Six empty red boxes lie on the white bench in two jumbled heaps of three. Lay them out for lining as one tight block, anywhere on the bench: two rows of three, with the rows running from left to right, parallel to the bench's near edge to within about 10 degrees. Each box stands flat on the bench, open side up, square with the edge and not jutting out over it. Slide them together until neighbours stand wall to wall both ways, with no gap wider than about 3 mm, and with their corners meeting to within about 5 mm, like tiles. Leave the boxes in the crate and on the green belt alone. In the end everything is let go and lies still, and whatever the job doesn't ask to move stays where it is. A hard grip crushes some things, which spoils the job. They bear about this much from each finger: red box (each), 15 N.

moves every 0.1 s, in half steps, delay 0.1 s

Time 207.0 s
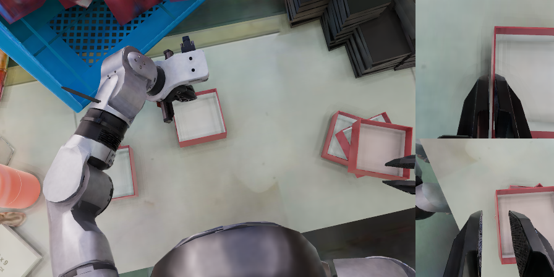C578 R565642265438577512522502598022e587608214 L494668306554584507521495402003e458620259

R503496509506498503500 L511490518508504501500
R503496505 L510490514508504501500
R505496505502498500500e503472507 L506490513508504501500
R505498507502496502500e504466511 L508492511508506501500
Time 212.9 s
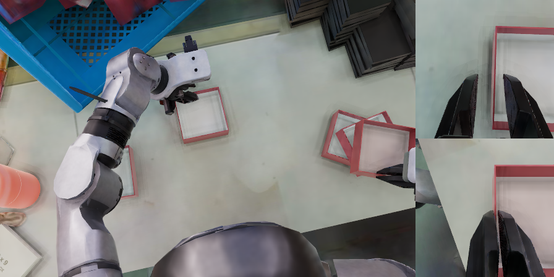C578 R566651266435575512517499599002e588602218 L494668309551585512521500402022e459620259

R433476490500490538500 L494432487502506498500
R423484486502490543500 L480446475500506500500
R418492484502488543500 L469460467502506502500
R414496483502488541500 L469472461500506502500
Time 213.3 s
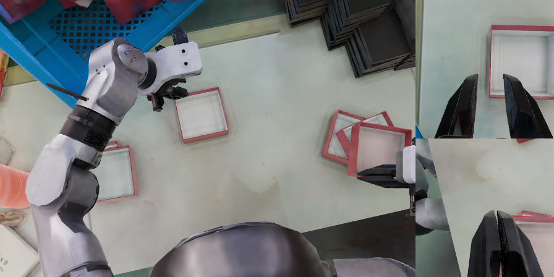C578 R554648265420559508511502599001e588604219 L488659305550586511521500402022e452616257

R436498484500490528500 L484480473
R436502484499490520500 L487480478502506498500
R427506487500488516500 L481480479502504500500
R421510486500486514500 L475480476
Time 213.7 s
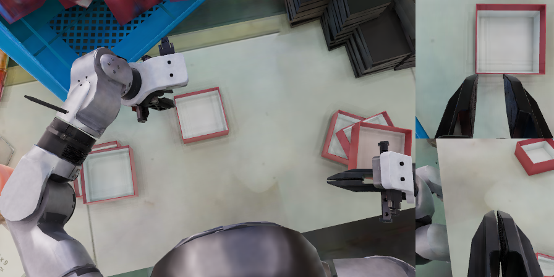C578 R542648263412547504505502600001e588608221 L482658300548587509519500402022e446616253

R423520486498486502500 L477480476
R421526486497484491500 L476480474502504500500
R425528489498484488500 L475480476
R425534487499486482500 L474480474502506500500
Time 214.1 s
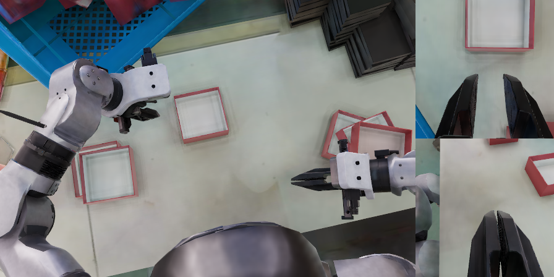C578 R528651263412548497497501600001e588612228 L476657295546588508519499402022e440614249

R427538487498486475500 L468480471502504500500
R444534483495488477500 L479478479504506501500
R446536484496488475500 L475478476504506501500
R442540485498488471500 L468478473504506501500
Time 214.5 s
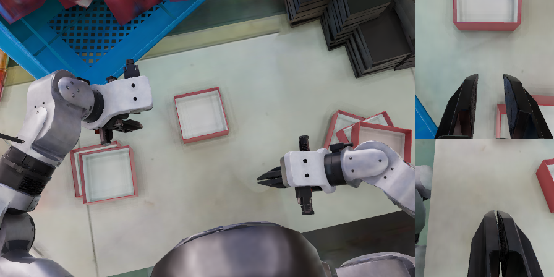C578 R517656264420559492490501600001e586617239 L470656290544589507518499402022e435613243

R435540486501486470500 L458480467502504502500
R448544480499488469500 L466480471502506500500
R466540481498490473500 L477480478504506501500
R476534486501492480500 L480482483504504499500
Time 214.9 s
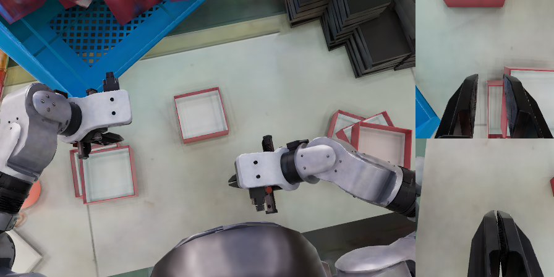C578 R506662263430571487483502599001e579625250 L462655284542591505517498401022e432610237

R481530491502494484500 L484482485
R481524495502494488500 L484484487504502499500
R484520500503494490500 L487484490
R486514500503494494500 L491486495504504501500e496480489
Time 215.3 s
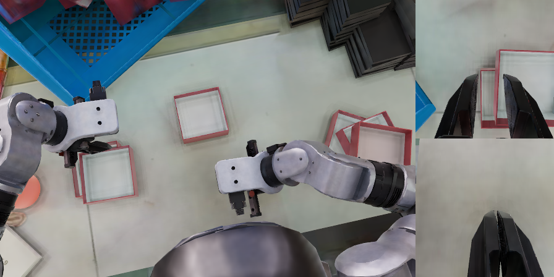C578 R503667262437576485481503598001e573628255 L458654281541591506517499401022e430608234

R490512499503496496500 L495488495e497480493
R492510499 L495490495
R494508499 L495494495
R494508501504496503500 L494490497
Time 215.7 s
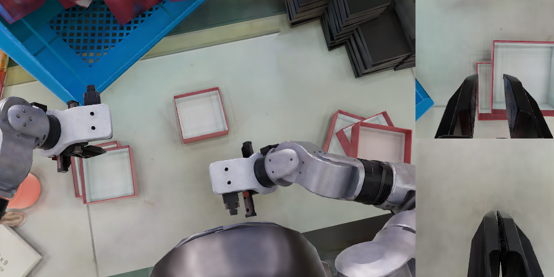C578 R502670262439578485481504598001e571630256 L456653279541591505515499401022e429606232

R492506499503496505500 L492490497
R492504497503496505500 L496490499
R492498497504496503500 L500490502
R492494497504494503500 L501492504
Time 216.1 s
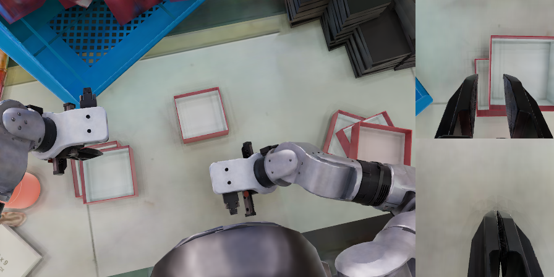C578 R502671262439578486481503598001e572630255 L455653279541591505515499401022e429606231

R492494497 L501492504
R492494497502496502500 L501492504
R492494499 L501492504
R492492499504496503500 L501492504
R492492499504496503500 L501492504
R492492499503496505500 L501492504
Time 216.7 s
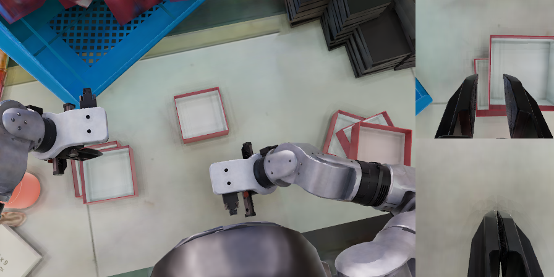C578 R503672262439578485481504598001e571630255 L455653279541591505515499401022e429606231

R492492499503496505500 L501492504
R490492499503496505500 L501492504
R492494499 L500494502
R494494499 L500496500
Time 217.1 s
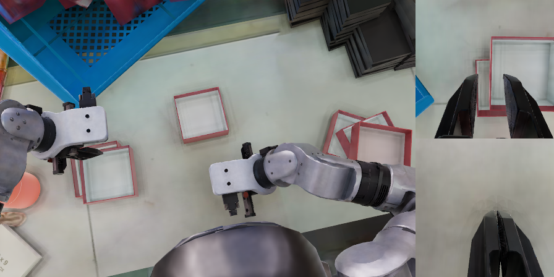C578 R502671262439578486481503598001e571630255 L455652279541591506515499401022e429606231

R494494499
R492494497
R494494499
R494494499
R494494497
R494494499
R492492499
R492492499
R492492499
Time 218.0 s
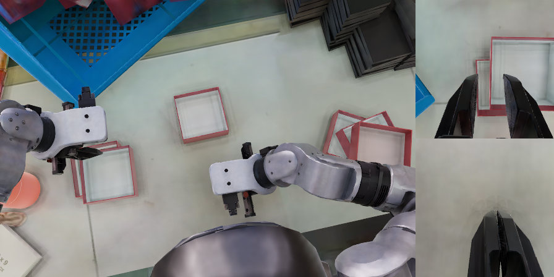C578 R502671262439578486481503598001e572630255 L455652279541591506515500401022e429606231

R492492499
R492492499
R492492499502496502500
R510480501503500505521 L500518500
R527466506503504505521 L502538500
R544450507503506507511 L502550500
R547440507503508509500 L502552500
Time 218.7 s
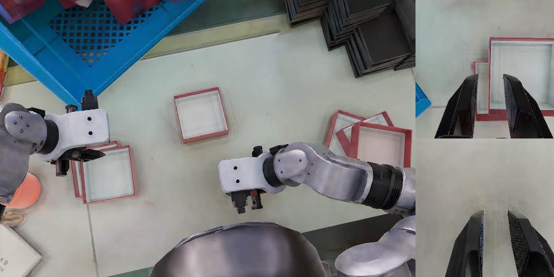C578 R508669263439579489486503599021e576626252 L457656278543590505515499401022e429607231

R532450505503506509500 L498538502
R527450506505504509500 L498532502
R533450509505506509500 L498530502
R545452509505506507500 L498524500500502502483
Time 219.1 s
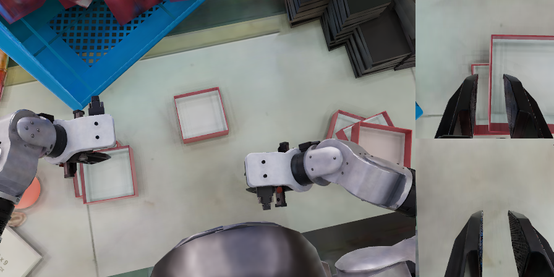C578 R518662264438578493493503600021e583618246 L457662279543590506515499401022e429610231

R537446512507506509500 L498514500500502502483
R530450513509504509500 L498506500494502501493
R530454515507504507500 L500506500490502500500
R534456515509504507500e510456459 L500506500488502500500
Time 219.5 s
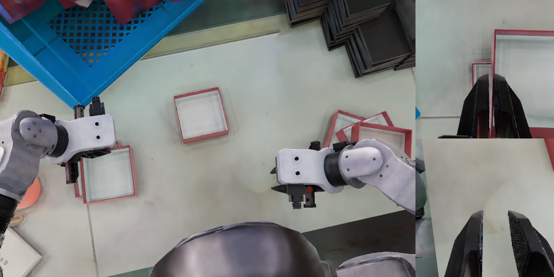C578 R526656264436577496499504600021e588608237 L456663279543590504515497401003e430611232

R542456516509506505500e507472451 L496506499486502502500
R550452516509506505500 L496484497495500503500
R558448521512506504500 L496464497507500505500
R569454514510506500500 L513462522512500504500
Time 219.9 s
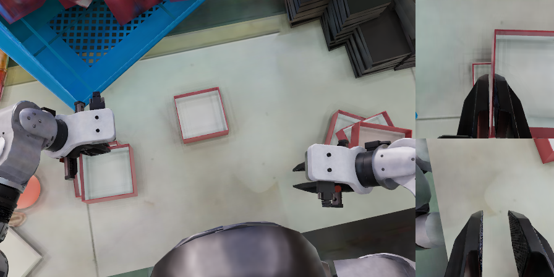C578 R535650265434575500506504600021e589604228 L455661278541591501515494401003e431611235

R571460511506506499500 L536470554510498501500
R558470507506504499500 L538484554506498501500
R556474504504504499500 L526498555501494504500
R557474500502504498500 L528508559499494504500
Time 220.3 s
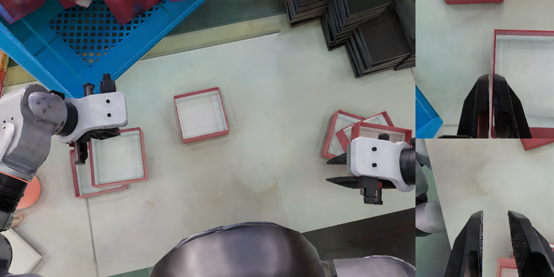C578 R546644266434575505509501600021e589606220 L462656287543590506516499401003e434610241

R559476501502504498500 L531510565499494504500
R563476499503506496500 L525522562499492506500
R561478499503506496500 L520528558501494506500
R555480498e500474490 L517528551501496506500
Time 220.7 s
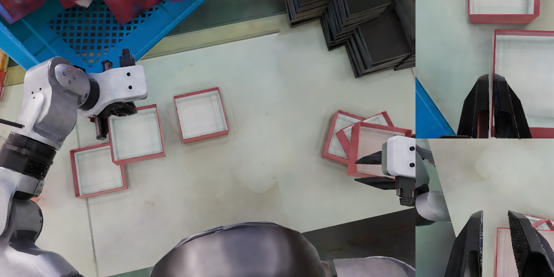C578 R556640266435576507513501599021e588605217 L470660298543590506518497402003e440613249

R538486500502502498500e501468496 L506518537503498505500
R529494498502502502500 L501522520
R524496504 L499526510
R524502502502502500500 L501530506
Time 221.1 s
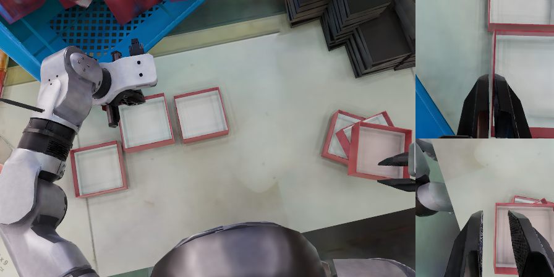C578 R563639266436576509515501599021e588601216 L471663302543590508520499402003e446615254

R522504499e500478502 L499528504
R520504499e500472502 L499522504
R510500500 L500514502
R504502503 L500512500
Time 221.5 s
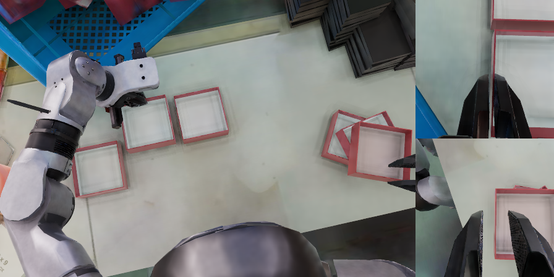C578 R566640265437577508515502599021e588599217 L471667303543590508521499402003e447617254

R500508500 L500514500
R502510500e499484504 L502516500
R502512500e499480506 L502516500
R500508500 L500516500
